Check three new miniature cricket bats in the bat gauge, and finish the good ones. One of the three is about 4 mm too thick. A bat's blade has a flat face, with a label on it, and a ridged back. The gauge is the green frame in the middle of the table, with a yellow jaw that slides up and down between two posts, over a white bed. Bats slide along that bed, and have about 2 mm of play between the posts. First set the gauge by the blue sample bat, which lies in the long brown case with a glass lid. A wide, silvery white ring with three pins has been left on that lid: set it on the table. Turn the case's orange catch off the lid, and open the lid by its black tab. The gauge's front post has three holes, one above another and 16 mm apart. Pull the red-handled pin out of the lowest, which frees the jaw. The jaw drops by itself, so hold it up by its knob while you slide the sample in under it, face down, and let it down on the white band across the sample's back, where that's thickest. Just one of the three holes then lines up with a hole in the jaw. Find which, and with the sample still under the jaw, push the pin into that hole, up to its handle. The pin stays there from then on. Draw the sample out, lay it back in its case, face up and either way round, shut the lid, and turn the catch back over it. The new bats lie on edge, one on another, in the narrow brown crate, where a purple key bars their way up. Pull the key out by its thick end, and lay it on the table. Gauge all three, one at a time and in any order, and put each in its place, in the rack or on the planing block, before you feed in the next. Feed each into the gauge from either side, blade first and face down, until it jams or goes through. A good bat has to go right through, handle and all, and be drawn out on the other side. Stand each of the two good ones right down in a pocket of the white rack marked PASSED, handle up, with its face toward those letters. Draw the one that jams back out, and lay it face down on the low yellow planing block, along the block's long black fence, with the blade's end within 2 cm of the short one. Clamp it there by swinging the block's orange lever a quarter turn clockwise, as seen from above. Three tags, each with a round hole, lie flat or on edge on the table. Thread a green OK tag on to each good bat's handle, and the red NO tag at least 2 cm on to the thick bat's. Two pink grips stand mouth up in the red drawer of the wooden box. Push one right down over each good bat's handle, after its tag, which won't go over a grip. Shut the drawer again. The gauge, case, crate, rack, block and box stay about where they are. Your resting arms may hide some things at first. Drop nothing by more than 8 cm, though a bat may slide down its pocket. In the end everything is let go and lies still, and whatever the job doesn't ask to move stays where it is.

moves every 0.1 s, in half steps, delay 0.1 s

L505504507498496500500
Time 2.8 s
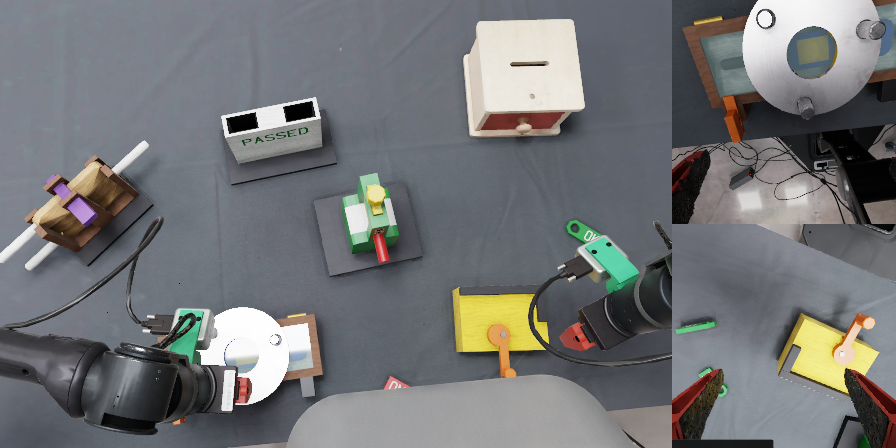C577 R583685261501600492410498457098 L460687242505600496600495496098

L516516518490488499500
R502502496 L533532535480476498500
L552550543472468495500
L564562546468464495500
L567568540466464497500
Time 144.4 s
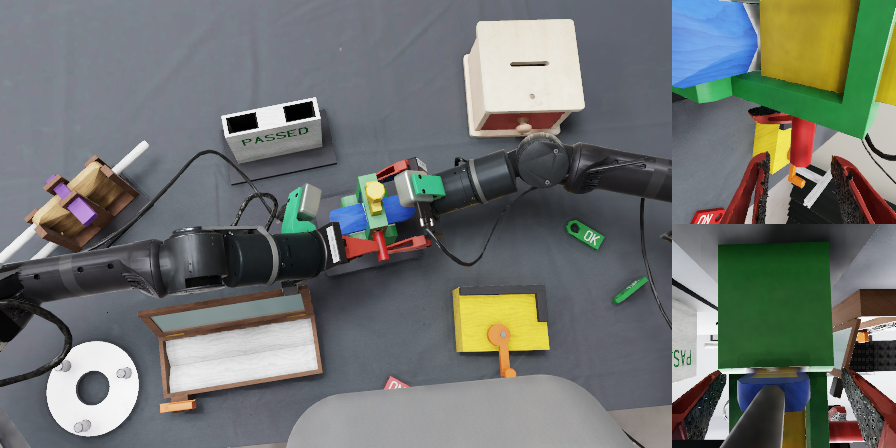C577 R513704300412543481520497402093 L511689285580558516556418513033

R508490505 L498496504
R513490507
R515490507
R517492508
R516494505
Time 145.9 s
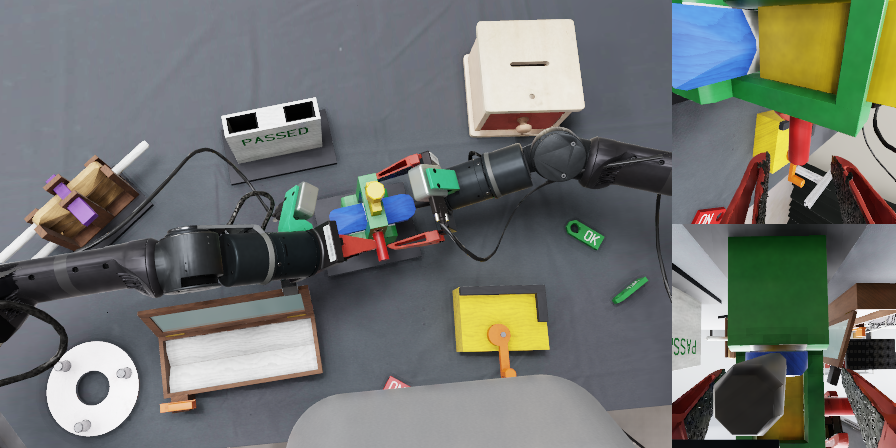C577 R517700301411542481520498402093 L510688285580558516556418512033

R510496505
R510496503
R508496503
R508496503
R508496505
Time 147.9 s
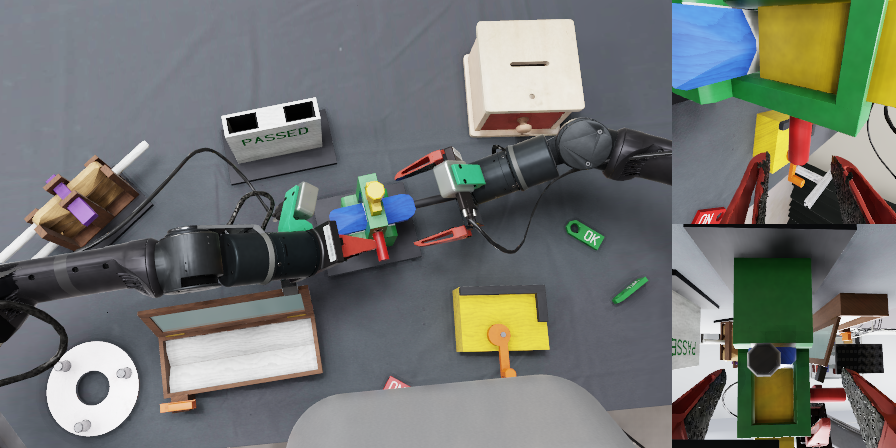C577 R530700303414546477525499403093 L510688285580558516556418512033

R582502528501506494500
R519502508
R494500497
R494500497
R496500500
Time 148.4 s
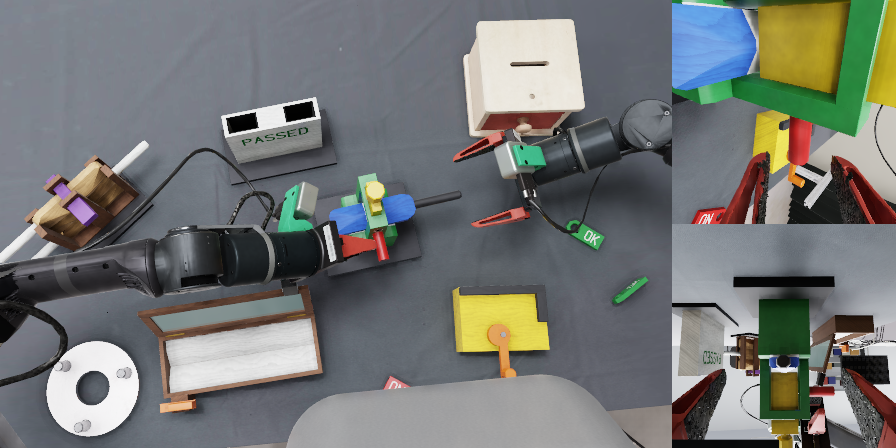C577 R546701309415550481521499402093 L510688285580558516556418512033

R496500500
hold
hold
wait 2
R498502500500500500485
R494502497500500500485
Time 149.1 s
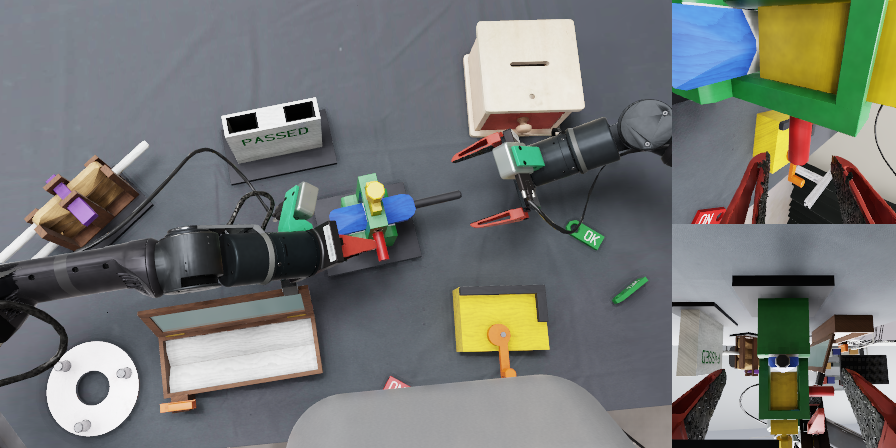C577 R546701308415550480522499402090 L510688285580558516556418512033

R494502497500500500476
R494504497500500500484
R492504497500500500476
R492504495500500500483
R492504495500500500475
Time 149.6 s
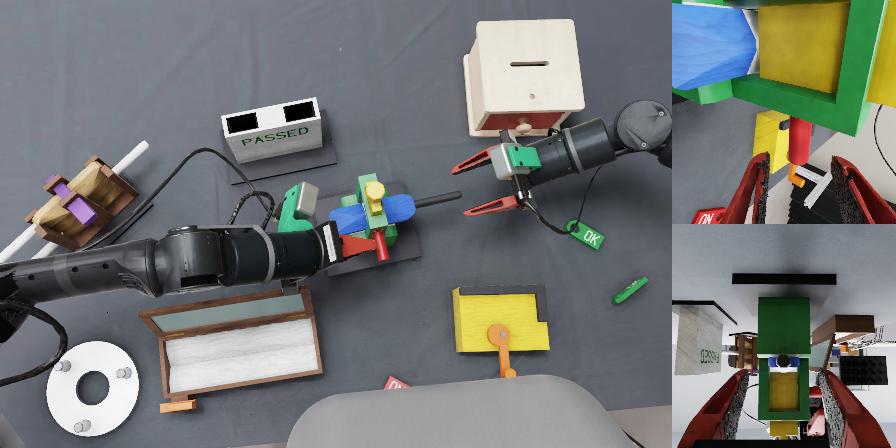C577 R544701308415550480522499403053 L510688285580558516556418512033

R494504497498500500483
R486508497498500500492
R478514494
R473518491
R481516490
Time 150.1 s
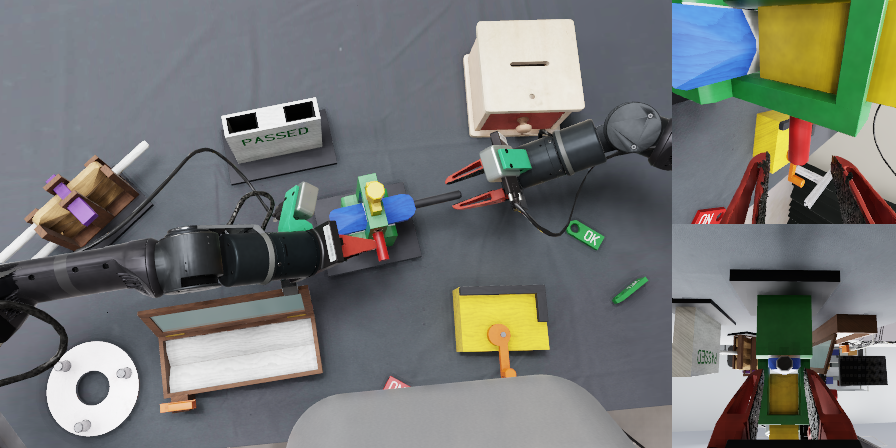C577 R541702308415550480523499403033 L510688285580558516556418512033

R489512493
R492510495
R492508497
R492508495
R496506498
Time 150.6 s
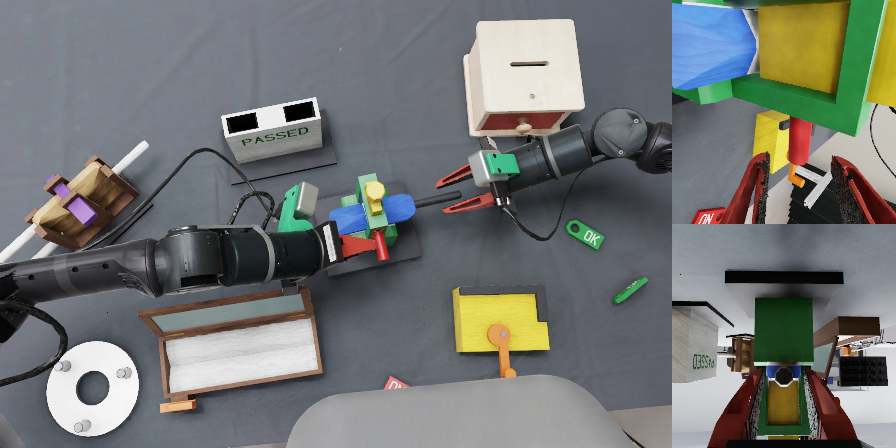C577 R538703307415550480523499403033 L510688285580558516556418512033

R498506498
R500504498500500500468
R500504498500500500468
R500504498500502498481
R500504498498502498490
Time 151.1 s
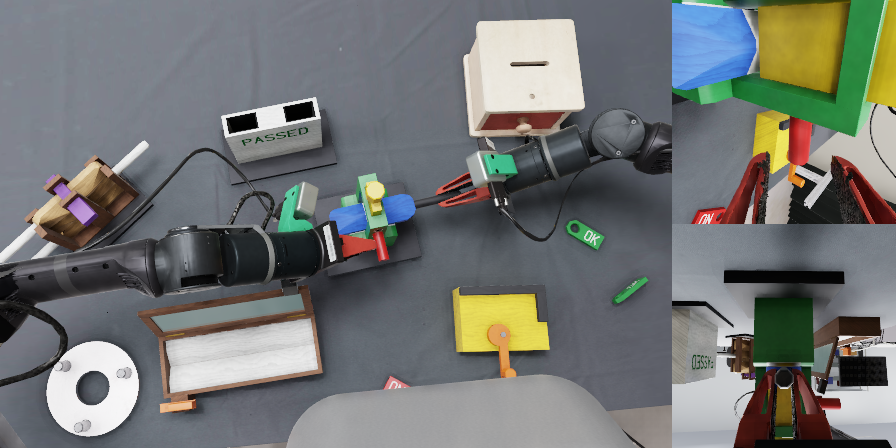C577 R538704307415550480523499403012 L510688285580558516556418512033

R502504498500500500489
R502504498500500500489
R510504501
R520502502
R526502502
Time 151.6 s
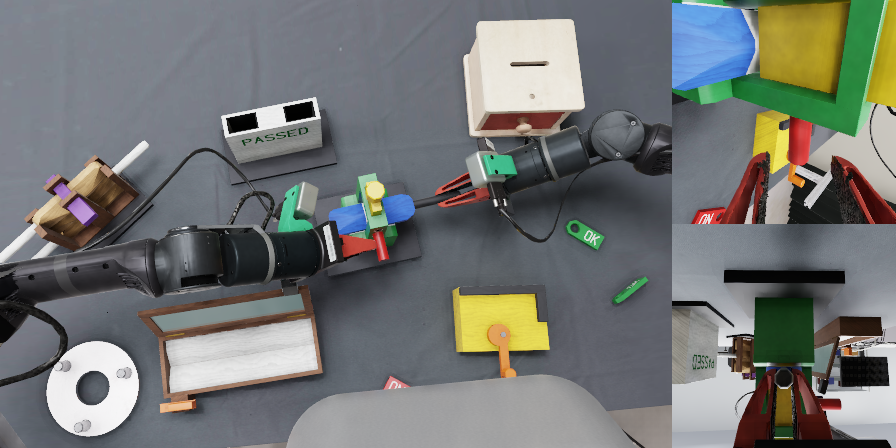C577 R538704307415549480522500403012 L510688285580558516556418512033

R532500505
R534500505
R534500505
R533500507
R533498507
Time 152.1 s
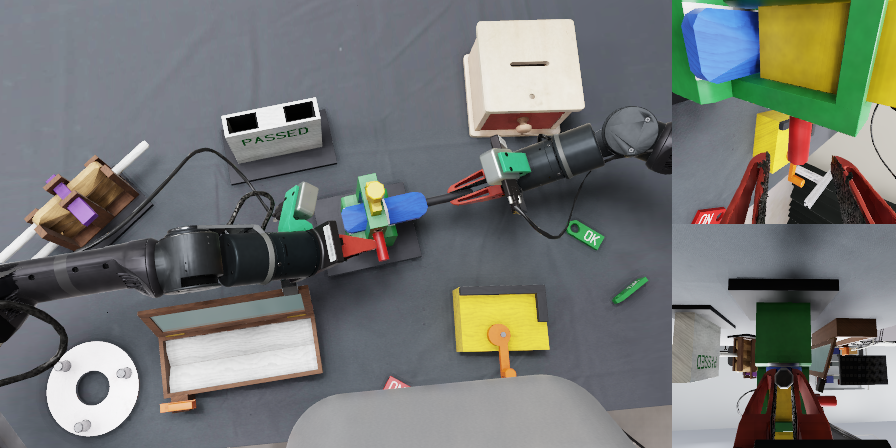C577 R543704308415549480522499403012 L510688285580558516556418512033

R533498507
R533498507
R533498507
R531496507
R526496506
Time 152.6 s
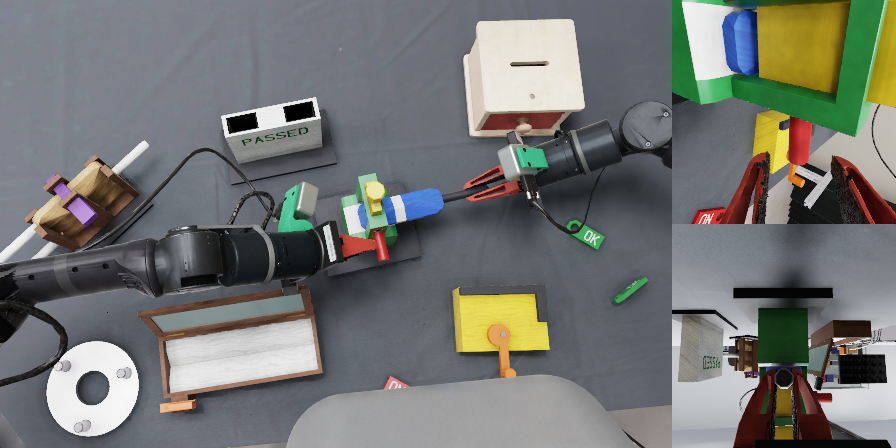C577 R549704309415549480522499403012 L510688285580558516556418512033

R524498504
R524498504
R526496504
R524496504
R522496506
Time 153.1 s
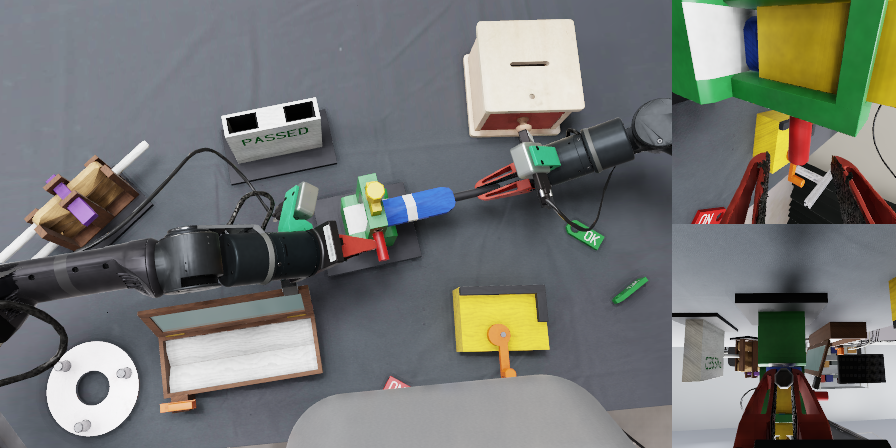C577 R553704309415549479523498403012 L510688285580558516556418512033

R517498508
R515496507
R515494507
R517494508
R517494508
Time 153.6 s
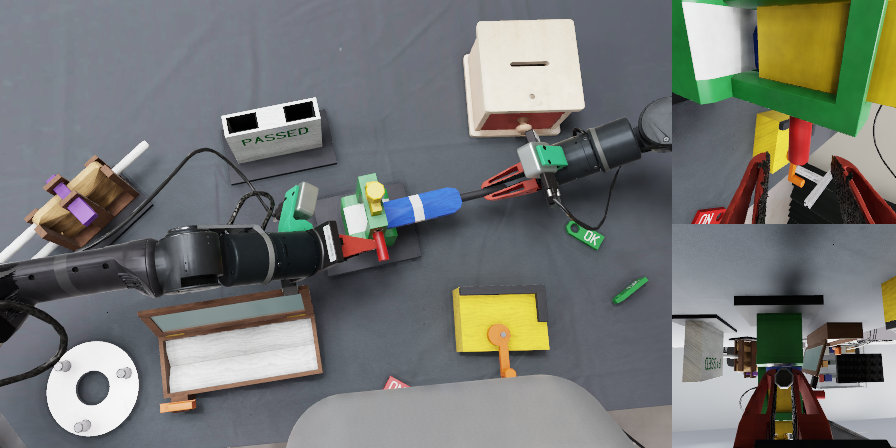C577 R555704309415549479523498403012 L510688285580558516556418512033

R515492507
R513492509
R511492509
R509490509
R511490507
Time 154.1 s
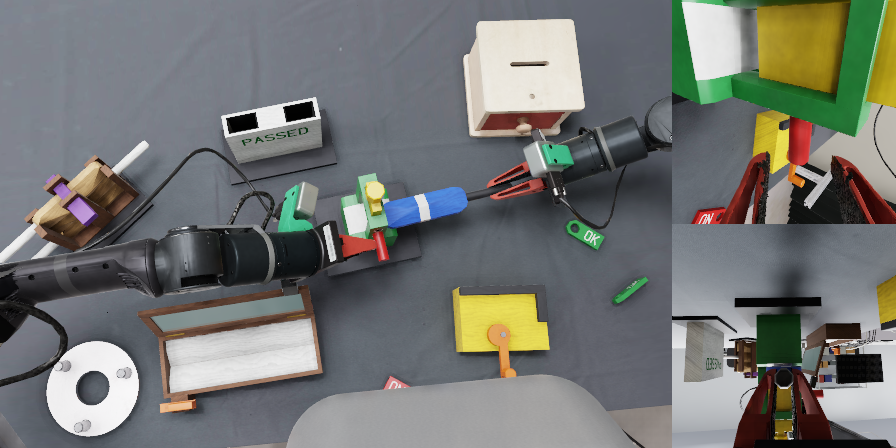C577 R557704309415549479523497403012 L510688285580558516556418512033

R511490507
R509490509
R507488509
R507488509
R507488507
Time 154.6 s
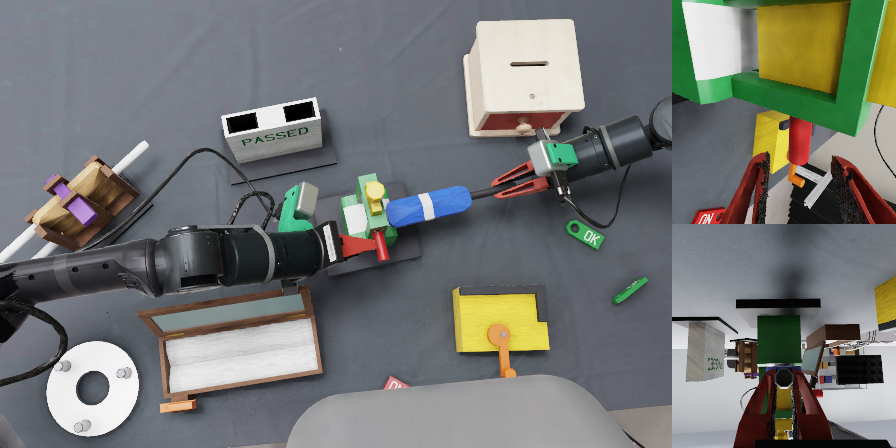C577 R558704310416549479523498403012 L510688285580558516556418512033

R507488507
R509488507
R507488507
R505488509
R503488508
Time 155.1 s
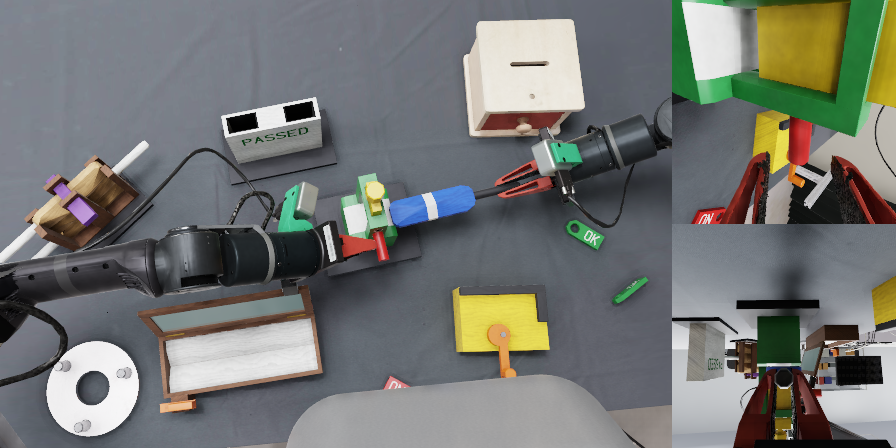C577 R559704310416550479523498403012 L510688285580558516556418512033

R501488506
R499488506
R501488506
R502492504
R502496502
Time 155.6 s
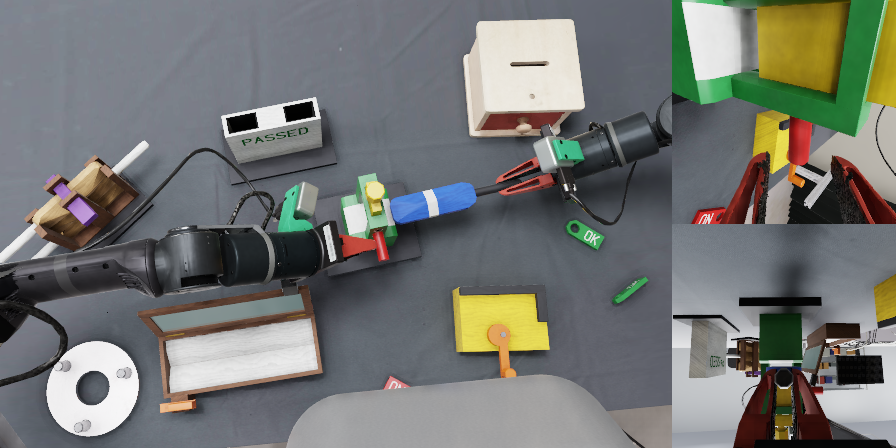C577 R560702311416550479523498403012 L510688285580558516556418512033

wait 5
R501496490496502502490
R505488464482506504490
R513474429461510506490
R520458393443510511490
R528444366428510513490
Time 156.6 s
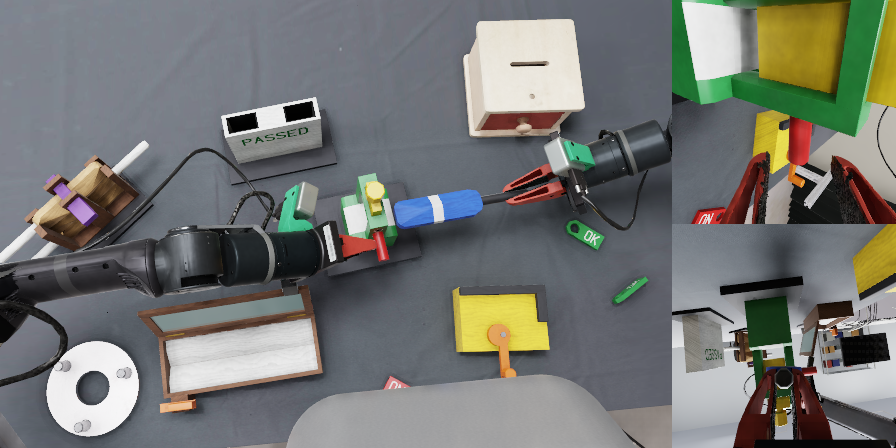C577 R561696303413542476518482403012 L510688285580558516556418512033

R534424350415510512490
R534406345407508511490
R534388345405504511490
R534376352403500511490
R532370366405498511490
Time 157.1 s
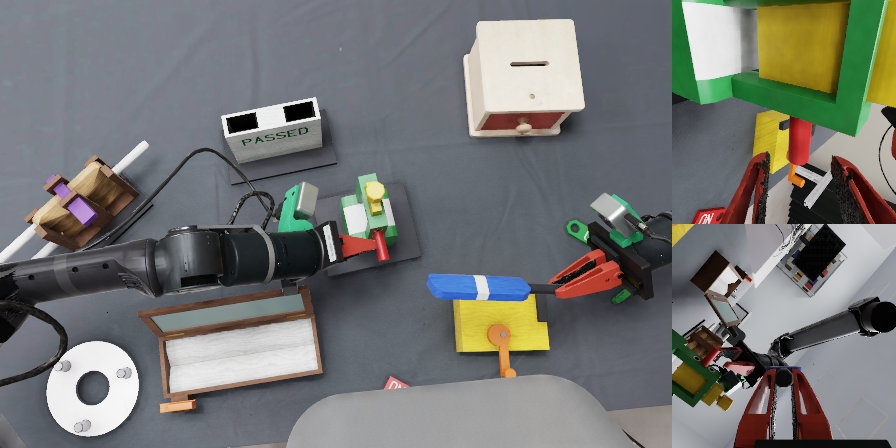C577 R567672267408505461519420444012 L510688285580558516556418512033

R529372384413496510490
R525384406423494509490
R519400427435494508490
R513424447449494505490
R509456467470496503490
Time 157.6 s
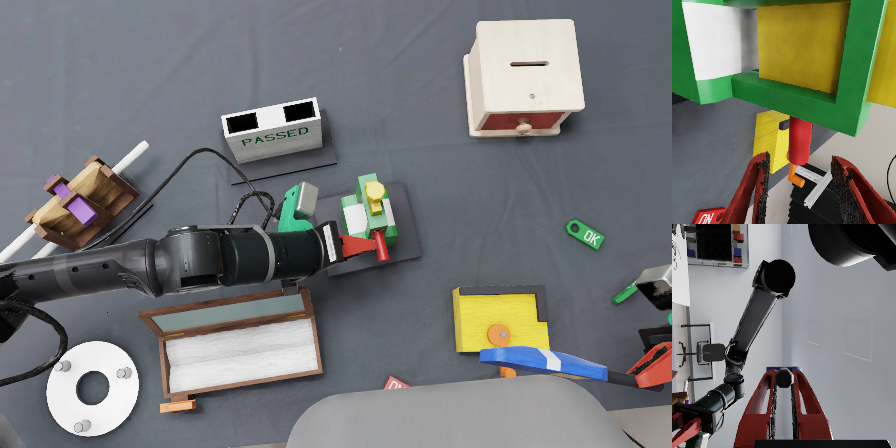C577 R572643244411471466528404508012 L510688285580558516556418512033

R503484484488498501490
R501496494
R498500496
R498500496
R498500496
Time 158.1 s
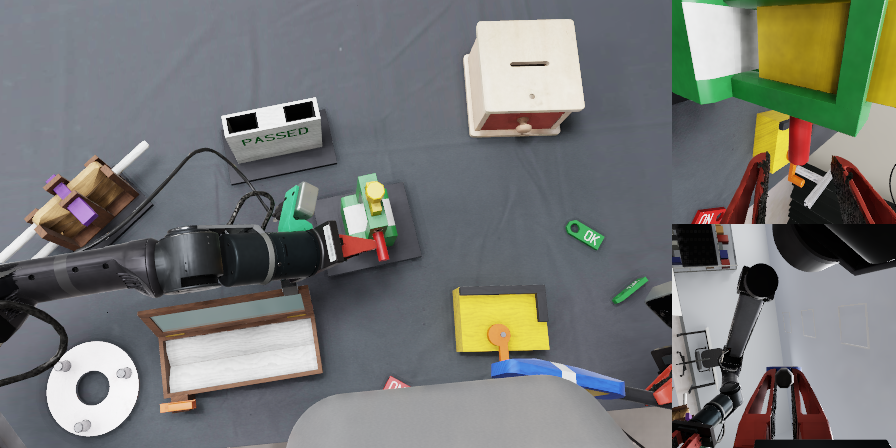C577 R573640241411467468529406517012 L510688285580558516556418512033

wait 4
R495502506494500499490
R478508522482504498490
R456518544464508495490
R433530556449506491490
R416546561435504490490
R404562557425502487490
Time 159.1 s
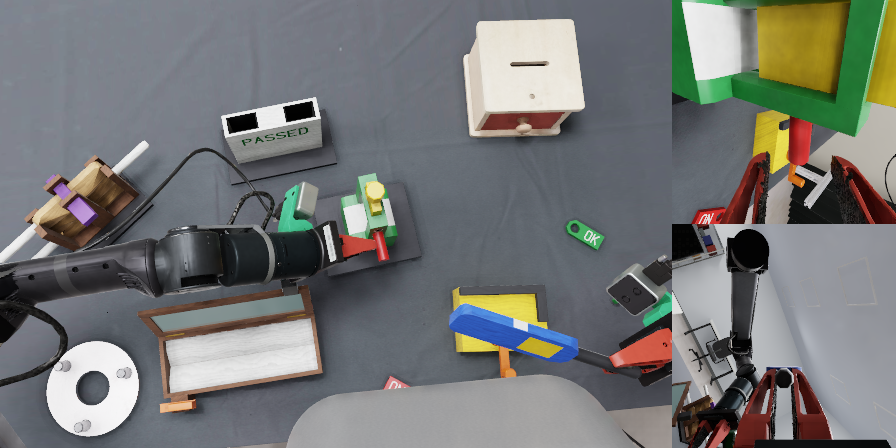C577 R564644251408465483525413543012 L510688285580558516556418512033

R395578545417498482490
R393586524415494482490
R396588498417488482490
R402584479425484483490
R417570466437484484490
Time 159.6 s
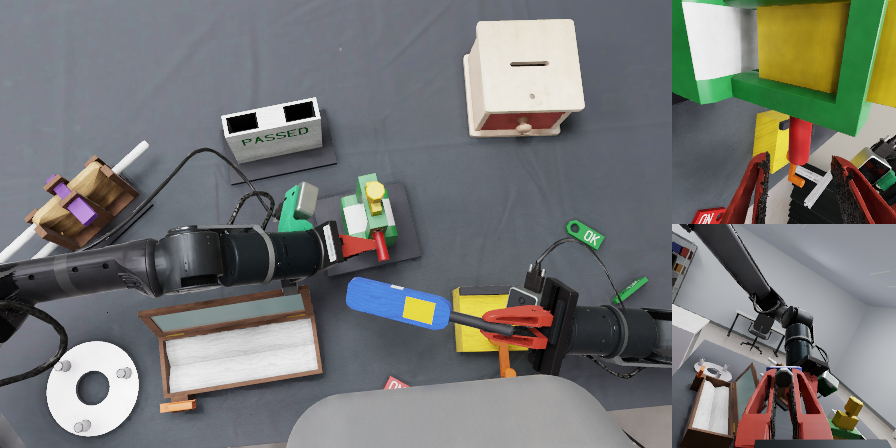C577 R539666259402479503511461591012 L510688285580558516556418512033

R435552464453486488490
R460528474472490493490
R481508486488496499490
R494500495
hold
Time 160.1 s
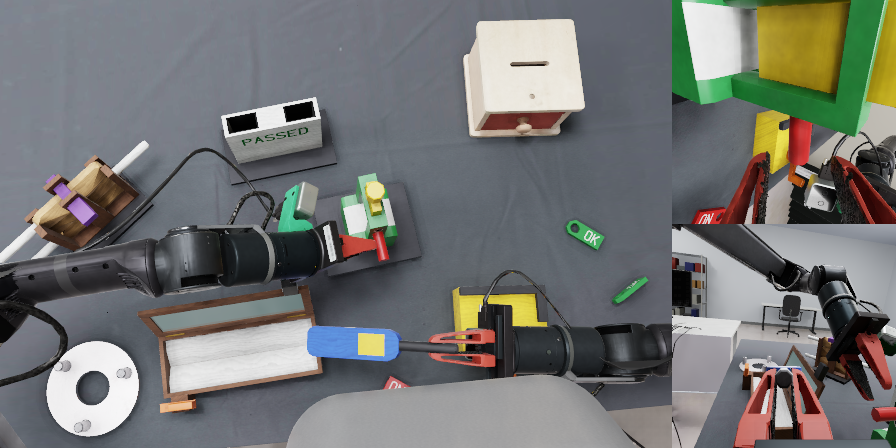C577 R528675254401488501502490599012 L510688285580558516556418512033

hold
hold
L500498498502502500500
L499494492508508505500
L497490484517518508500
L498482478527528513500
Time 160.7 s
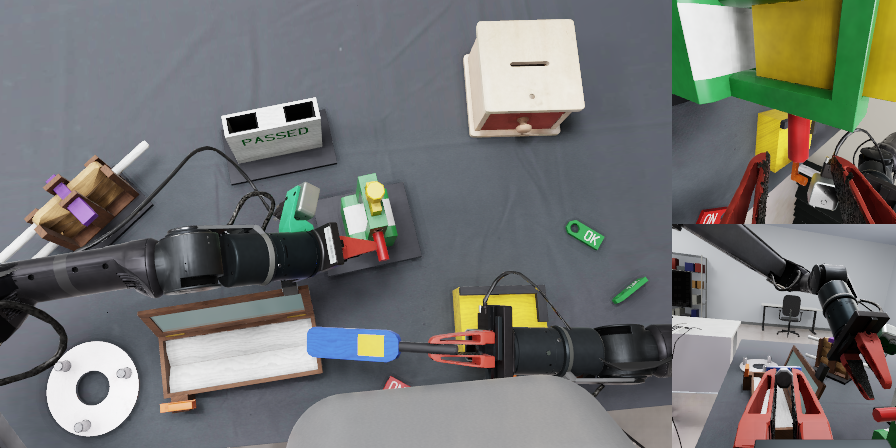C577 R528675254401488501502490599012 L510687284580558515558419506033

L495480471533532515500
L491476467539538518500
L487476463542544520500
L483474462544548520500
L482474460544550520500
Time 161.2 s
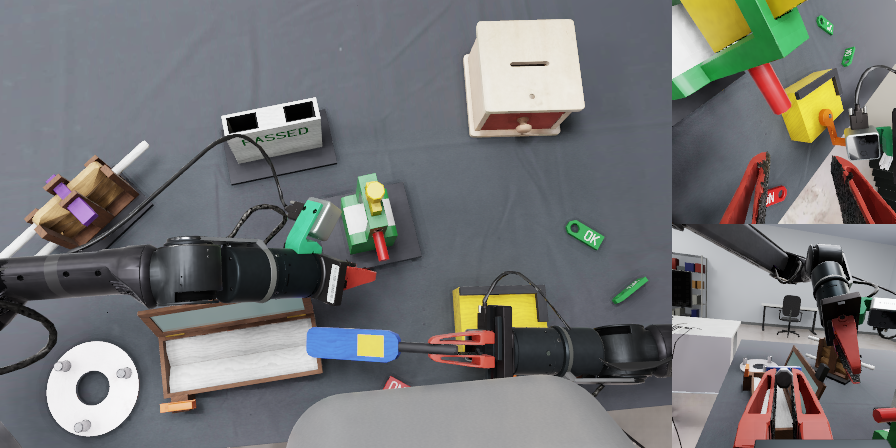C577 R528675254401488501502490599012 L509683276575566509563434460033

L480478460544550520500
L479480464542548520500
L477482466538546520500
L479484470533540517500
L480488476527534513500
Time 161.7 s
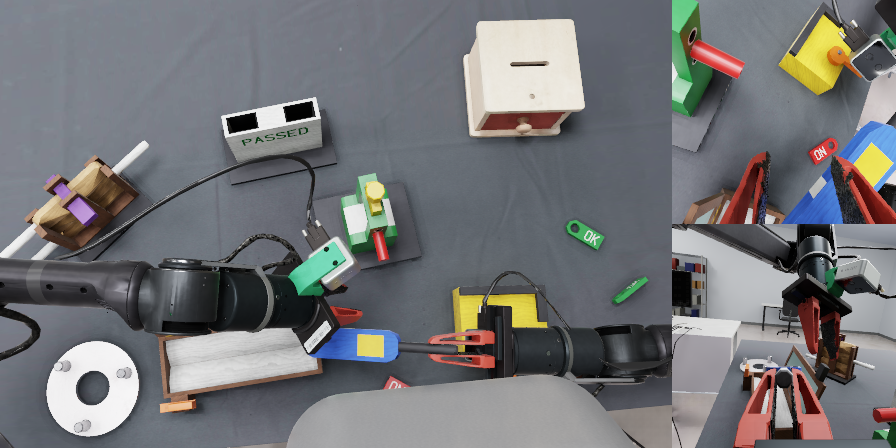C577 R528675254401488501502490599012 L504679266565576504544467417033

L484492482521526510500
L487496489511514507500
L494498495506506503500
hold
hold
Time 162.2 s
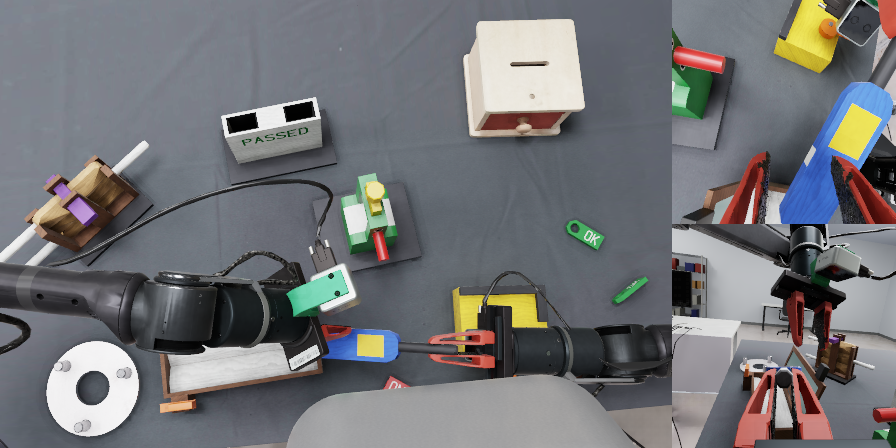C577 R528675254401488501502490599012 L502678263561579504532480408033

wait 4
L499504488510514505500
L502510462535542513500
L507510444551560517500
L513504447541554514500
L511502471518526506500
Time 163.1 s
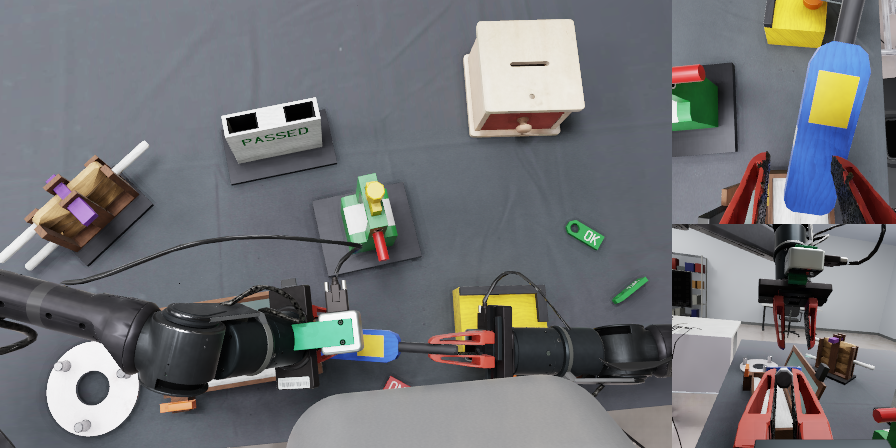C577 R528675254401488501502490599012 L500679257555583509506507400033

L509500491504508500500
L504502496
L502502496
L502502496
L502502496
L502502496
L502500498
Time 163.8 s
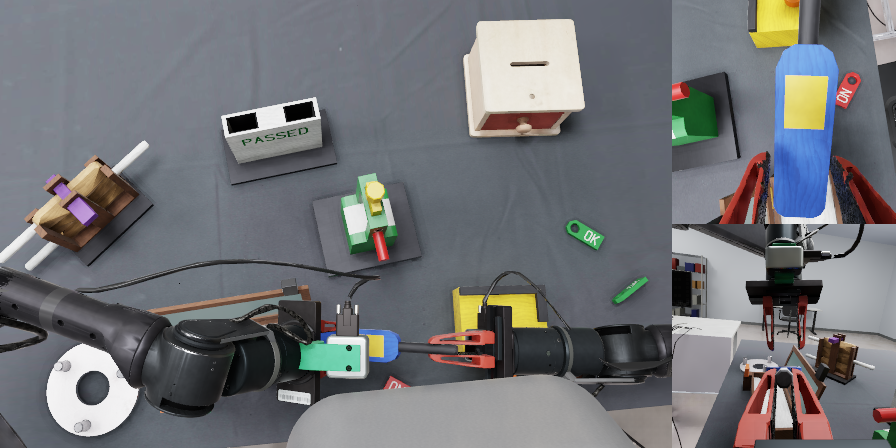C577 R528675254401488501502490599012 L501679255554584509498512401033

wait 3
L502502500498498500510
L502504500498500500510
L504506498498500500514
L504506498498500500509
L506508501500498502505
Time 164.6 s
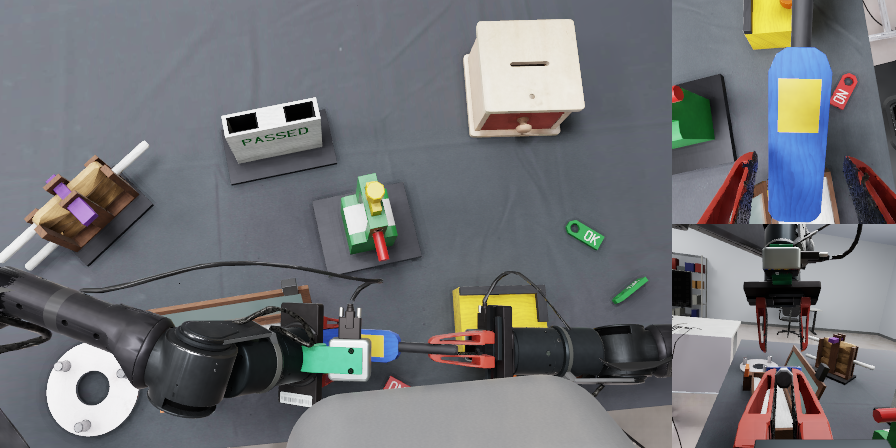C577 R528675254401488501502490599012 L502680254554584508497511401049

L506510505
L508512503
L508512503
L506510503
L506508503
